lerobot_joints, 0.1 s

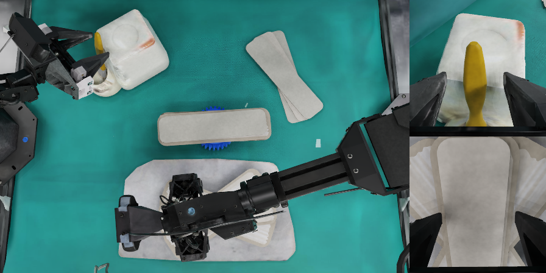R joints 17 43 -29 0 77 11, -162 28 62, 1 -4 -100, 99 12 1, 66. L joints 20 -24 76 143 33 -156, 166 223 141, 61 -69 -39, -75 -66 0, 50. Camera -153 3 811, 20 0 -98, 1 -100 0
{"right_j1.pos": 16.9, "right_j2.pos": 42.6, "right_j3.pos": -29.0, "right_j4.pos": 0.2, "right_j5.pos": 77.2, "right_j6.pos": 10.6, "right_grip.pos": 93, "left_j1.pos": 20.1, "left_j2.pos": -24.0, "left_j3.pos": 76.4, "left_j4.pos": 143.0, "left_j5.pos": 33.1, "left_j6.pos": -156.4, "left_grip.pos": 71}

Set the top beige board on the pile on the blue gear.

{"right_j1.pos": 18.0, "right_j2.pos": 31.9, "right_j3.pos": -14.0, "right_j4.pos": -0.2, "right_j5.pos": 69.8, "right_j6.pos": 12.1, "right_grip.pos": 36, "left_j1.pos": 19.4, "left_j2.pos": -26.6, "left_j3.pos": 77.3, "left_j4.pos": 139.9, "left_j5.pos": 32.1, "left_j6.pos": -153.3, "left_grip.pos": 72}
